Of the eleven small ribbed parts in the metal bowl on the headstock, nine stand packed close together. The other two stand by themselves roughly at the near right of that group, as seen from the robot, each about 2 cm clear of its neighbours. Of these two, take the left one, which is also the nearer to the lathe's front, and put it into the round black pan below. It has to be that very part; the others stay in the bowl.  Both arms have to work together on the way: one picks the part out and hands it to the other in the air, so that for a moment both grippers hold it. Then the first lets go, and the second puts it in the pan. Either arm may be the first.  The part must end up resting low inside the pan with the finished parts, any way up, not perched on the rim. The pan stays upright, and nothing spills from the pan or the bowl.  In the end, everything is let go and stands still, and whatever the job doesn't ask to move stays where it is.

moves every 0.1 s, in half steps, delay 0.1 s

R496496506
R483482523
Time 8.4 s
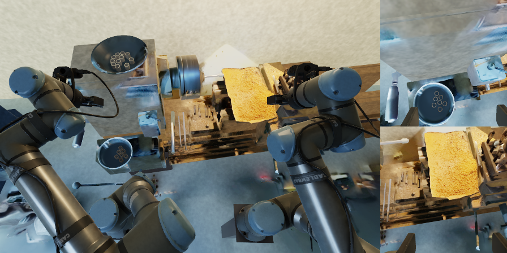C560 R585655367501587549600499500088 L401661369502590544600498499087

R461462548500496500500
R435444576
R410434599500492500500
R385426617500492500500
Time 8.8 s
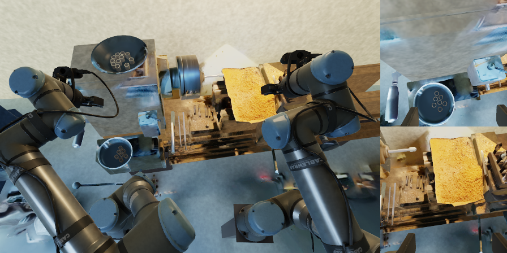C560 R577648376500587549600499502088 L401661369502590544600498499087

R358426630498490500500
R328428638498490500500
R299438642500490500500
R274452637500488500500
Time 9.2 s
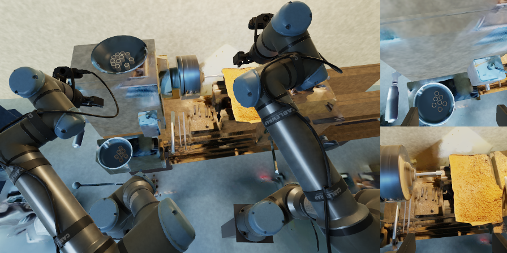C560 R550635400497588548600499508088 L401661369502590544600498499087

R252470626500488500500
R233488609500488500500
R224504586502488502500
R226520564500488502500
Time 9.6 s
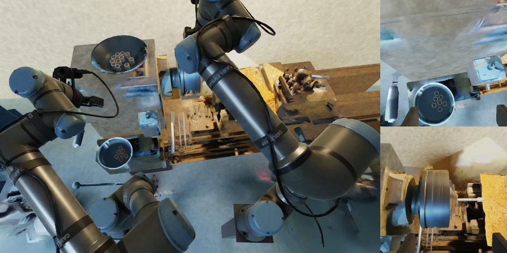C560 R505629422493587548599499515088 L401661369502590544600498499087

R233536540500490500500
R248546519500490500500
R270552500502492500500
R302550488502492502500
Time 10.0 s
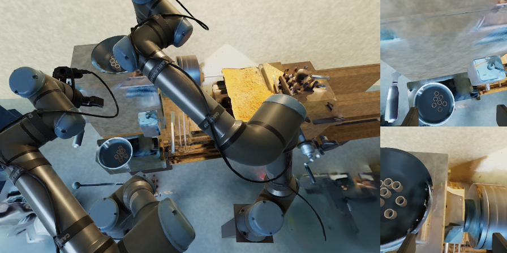C560 R457636429490587548598500522088 L401661369502590544600498499087

R339548482502494500500
R381540483
R427526488
R468512494
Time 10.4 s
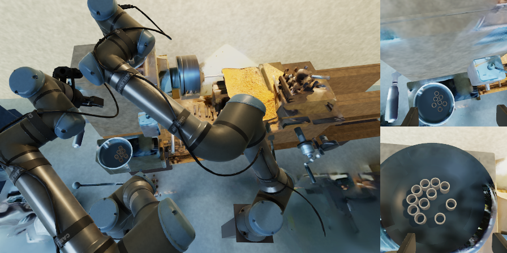C560 R429644427488587548597500525088 L401661369502590544600498499087

R492502498
hold
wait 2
R494532508496498500500
R485588523488498497500
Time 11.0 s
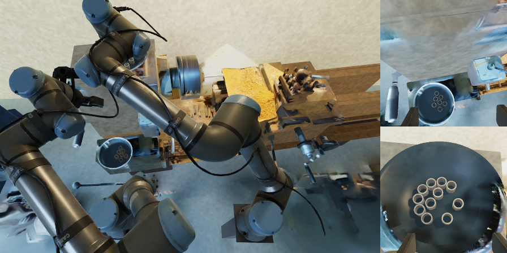C560 R427645426488587548597500525088 L401661369502590544600498499087

R484612531484498497500
R493576522490500497500
R500524508
hold
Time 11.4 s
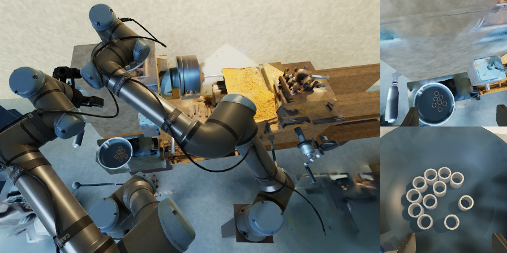C560 R425660430488590542597500526088 L401661369502590544600498499087

R500496500
hold
hold
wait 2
R500502502500500500460 L500500500500500500460
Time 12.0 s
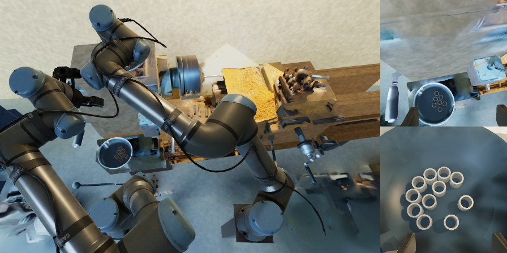C560 R425660430489590542597500526088 L401661369502590544600498499087

R500506506500500500460 L500500500500500500460
R499514510500500500460 L500498500500498498460
R497522512500500500463 L502498502498498498469
R497526514500500498479 L502496502498498498484
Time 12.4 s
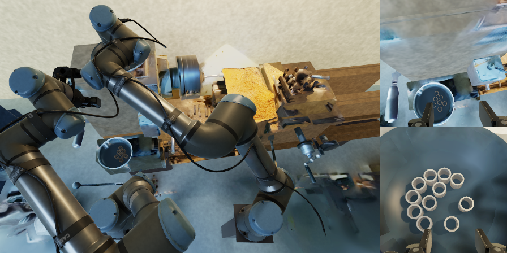C560 R424660431488590542597500526050 L401660369503590544600497499051

R497528514500500498488 L502496502498498498494
R499526516 L502496502
R499526514 L502496502498498496500
R499526512 L502496502
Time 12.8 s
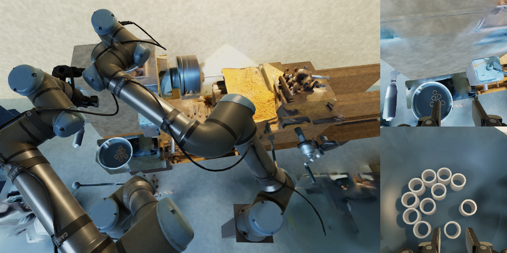C560 R424665433489590543597500526033 L402660369503590543600496501040

R499528510 L502494502498496496500
R500528508 L502494504498496496500
R500528506 L504494504496496496500
R500526504 L504494504496498496500
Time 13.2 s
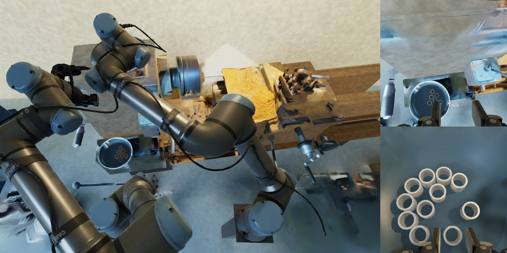C560 R423669434489590543597499526033 L402659370505591542600493503040

R502518504 L504494502496496496500
R502508502500502500467 L504492504498496494500
R502502502500502500467 L506492504498496494500
R502498502500500500468 L506492504496496494500
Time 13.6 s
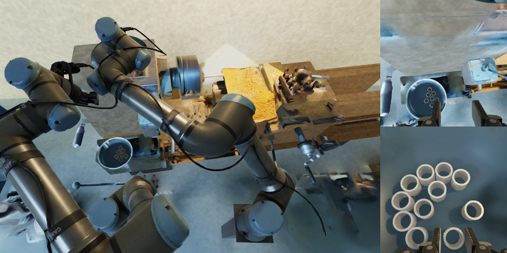C560 R423672435489590543597499526028 L403658370507591540599490505040

R500498500500500500477 L504492504496494496500
R500500500500500500477 L504492504496494494500
R500500500500500500477 L504492504496494494500
R500488498 L506490504496494492500
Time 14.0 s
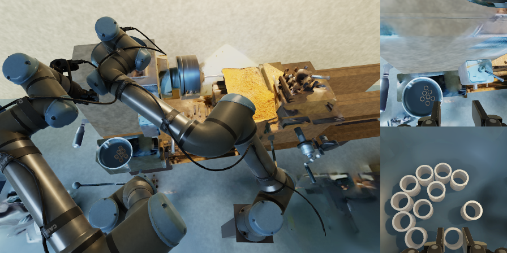C560 R423672435489590543597499525024 L404656371509592539599487509040

R502476496 L506490506496494494500
R502466494 L508490506496494492500
R500478494 L506492504496496494500
R498478492500500504490 L504492504496496494500
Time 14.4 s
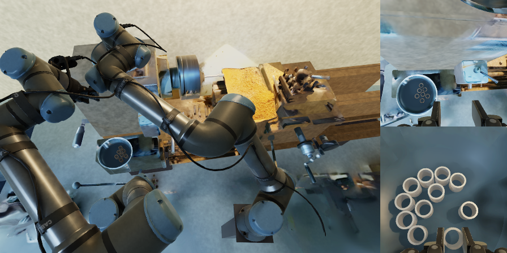C560 R424667434489590543597499526024 L405655372511592537598483513040

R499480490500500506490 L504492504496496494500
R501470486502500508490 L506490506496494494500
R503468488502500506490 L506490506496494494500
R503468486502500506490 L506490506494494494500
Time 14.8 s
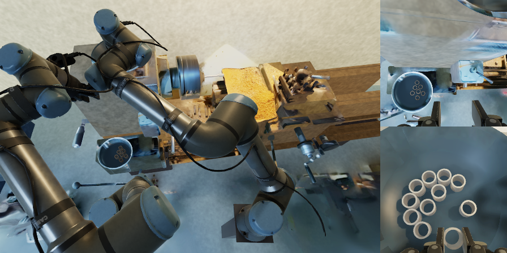C560 R424663433486589543597502526024 L405653373514593535596479517040

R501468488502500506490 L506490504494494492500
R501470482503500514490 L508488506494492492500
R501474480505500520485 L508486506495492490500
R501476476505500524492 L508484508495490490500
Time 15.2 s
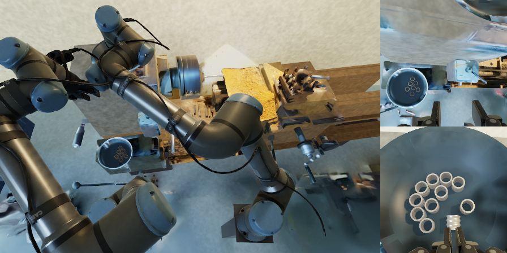C560 R424658430481588544596508526005 L406651374517593533594475522040

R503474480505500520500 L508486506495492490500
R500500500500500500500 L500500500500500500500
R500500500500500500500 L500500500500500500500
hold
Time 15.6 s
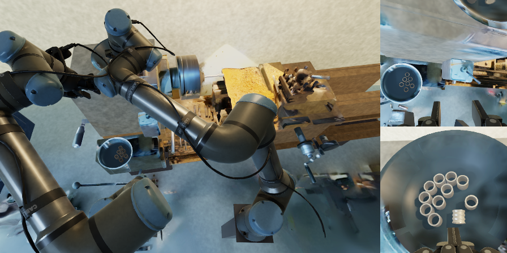C560 R424655428474585546595515527000 L407650374520593531593472525040

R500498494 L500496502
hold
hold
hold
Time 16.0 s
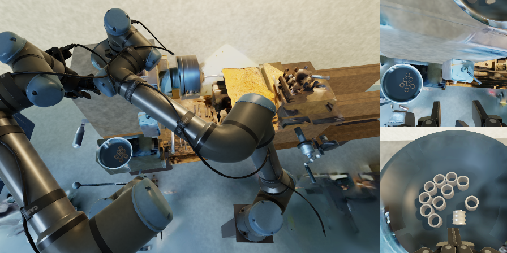C560 R424655428473584546595516527000 L407650374519593531592472526040

hold
R500510504500502496533
R500520508500502492533
R499528512501504488532
R497530512501504488519
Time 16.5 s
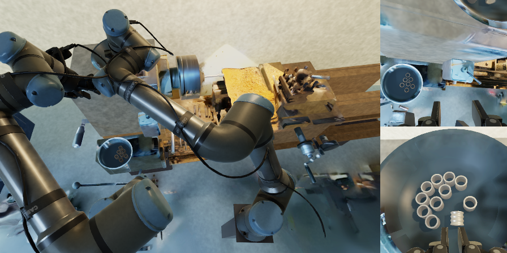C560 R424657429476585547596513526021 L407650374519593531592472526040

R497528512503504488506
R497530512503504488500
R497528512501504490500
R497526510501504490500
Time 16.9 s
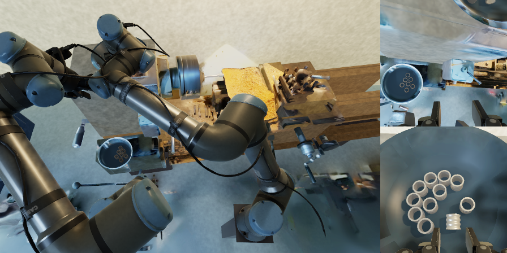C560 R424662431483586548597506523033 L407650374519593531592472526040

R498520508500502492500
R500518508502502494500
R498516508
R498518508
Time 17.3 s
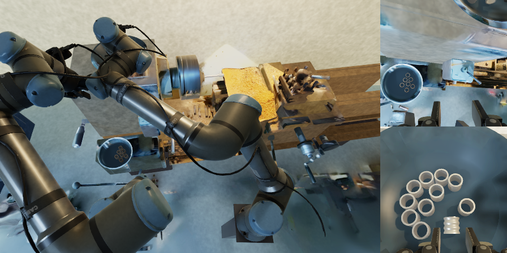C560 R424665432488586549598501521033 L407650374519593531592472526040

R498518506500500498500
R500514506
R500512506
R500512506
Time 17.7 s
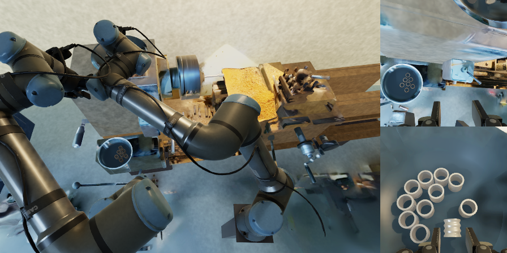C560 R424668433489586549598501521033 L407650374519593531592472526040

R500512508
R500512508
R500512506
R500508506
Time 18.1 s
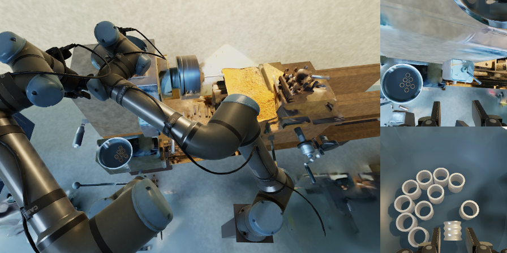C560 R423669434489586549598501521033 L407650374519593531592472526040

R502510506
R500508506
R500508504
R500508504
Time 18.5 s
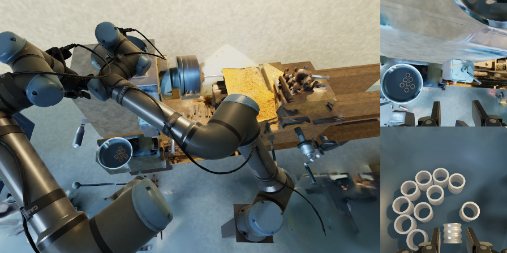C560 R423670435489586549598501521033 L407650374519593531592472526040

R502508504
R500508504
R500508504
R500508504
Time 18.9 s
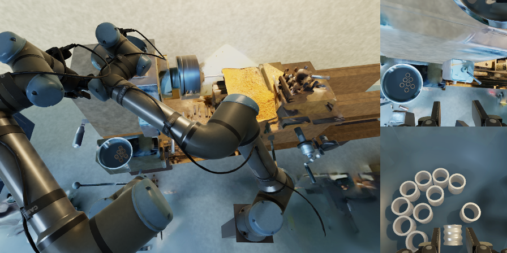C560 R423671435489586549598501521033 L407650374519593531592472526040

R500506504
R500506504
R500508504
R502506502
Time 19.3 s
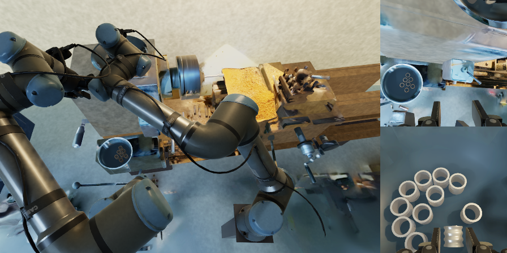C560 R423672436489586549598501521033 L407650374519593531592472526040

R502506502
R502504500
R500498502500500500467
R500498502500500500467
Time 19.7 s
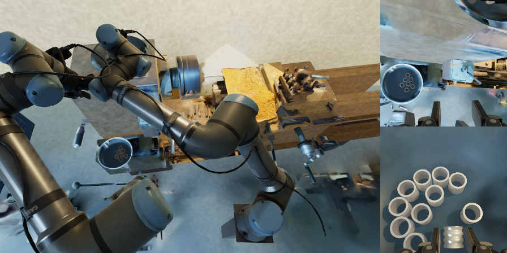C560 R423673436489586549598500521032 L407650374519593531592472526040

R502498502500500500469
R502502500498500498477
R500502500500500498477
R500500500500500500477
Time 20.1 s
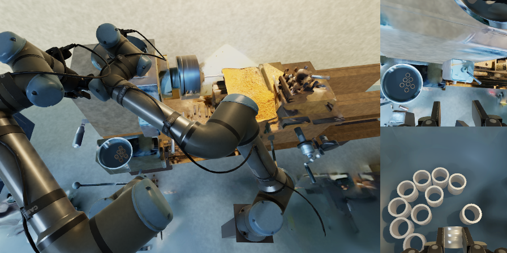C560 R423672436489587549598500521023 L407650374519593531592472526040

hold
hold
hold
hold
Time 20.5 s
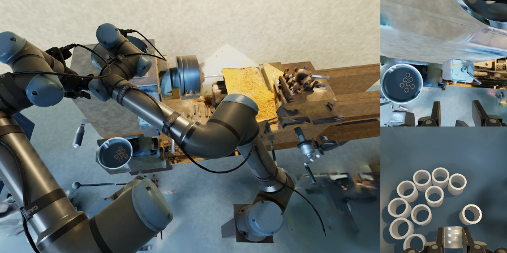C560 R423673436489587549598500521023 L407650374519593531592472526040

hold
R500488496
R500476494
R500466492
R501464490
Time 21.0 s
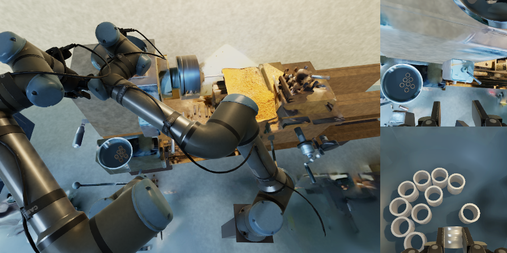C560 R423671436489587549598500521023 L407650374519593531592472526040

R501466490500500502490
R501464488502500504490
R501464488502500506490
R501464488502500506490 L500498500
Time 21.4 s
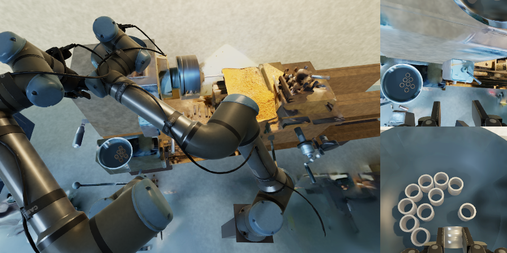C560 R424665434488586549598501521023 L407650374519593531592472526040

R501474490
R501476486503500510490 L502496502498498498500
R501474482505500516490 L504496502498496496500
R501472478505500520490 L506492504496496494500
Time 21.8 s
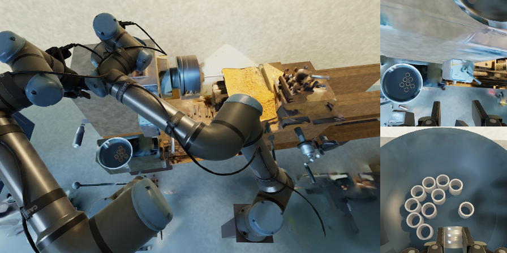C560 R424660431483585550597507521023 L407649375520593531592471527040

R499472478505500520490 L506492504496496494500
R501480484503500516490 L504494504498496496500
R501478476507498524490 L508488506495492490500
R502474470510498535490 L513480511491488485500
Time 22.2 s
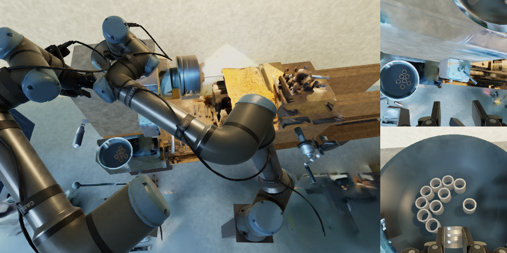C560 R424656428474581552596517522023 L408648375522593530590469530040

R504468460512498543490 L515474515487482479500
R502468462511498545490 L517474515489482479500
R502468460511498545490 L517474515489482479500
R504470460511498545490 L515474515489484479500
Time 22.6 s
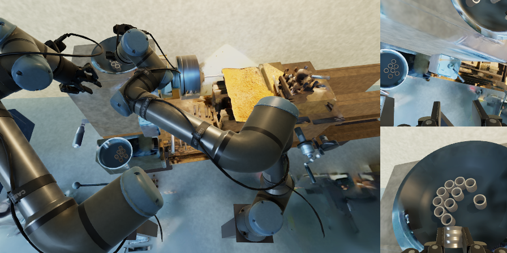C560 R424651422454568557589539525023 L411644378531592526582461541040

R504468460512498543490 L515474515487482479500
R502470460512496543490 L517474515487482479500
R502470460512498543490 L517474515487482479500
R504470460511498545490 L517474515489484479500
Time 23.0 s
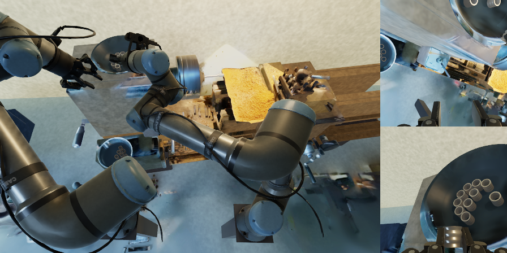C560 R425645414435546560572562531023 L414639381541588523570454555040

R504470460511498545490 L515472515489484479500
R504470460511496545490 L515474515489482479500
R504470458512496543490 L515474515487482479500
R504470458512498543490 L515474515487482479500
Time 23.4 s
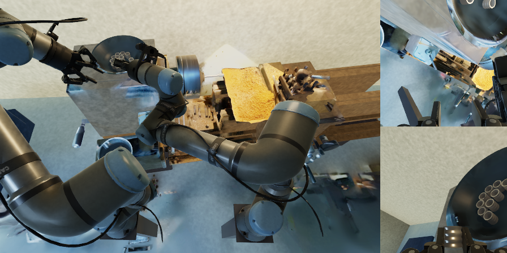C560 R426640408425524562555576536023 L416634383549585522559450564040

R502472460512498543490 L515472515487482479500
R504472460509498545490 L515474515489482479500
R504474460509498545490 L515474515489482479500
R504474460510498543490 L515474515489482479500
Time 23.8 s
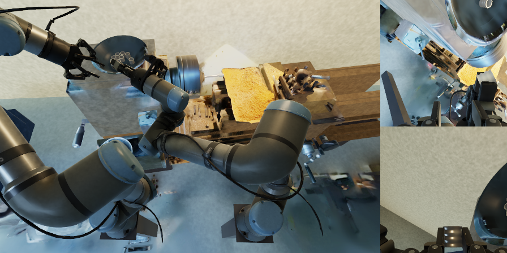C560 R427634400421498561531585542023 L419630386557579521544448573040

R504474462512498543490 L515472515487482479500
R506474462512498543490 L515474515487484479500
R504480466510498537490 L511478513489486483500
R504482472508498531490 L509482511493488486500
